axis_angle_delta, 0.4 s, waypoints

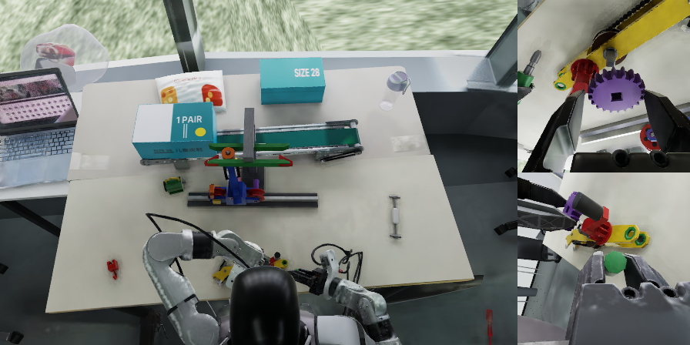R 165 -72 49, 41 83 -38, 35 -52 -78, 17. L 207 28 78, 22 -13 -97, 52 85 1, 53. Camera -30 8 1063, 45 0 -90, -3 -100 -2

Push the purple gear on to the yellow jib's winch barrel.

right position: 0.0 0.0 0.0; rotation: 0.30 0.93 -0.20 0.1; gripper: 0.0
left position: -1.5 0.5 -0.5; rotation: 0.06 0.02 -1.00 11.5; gripper: 1.1
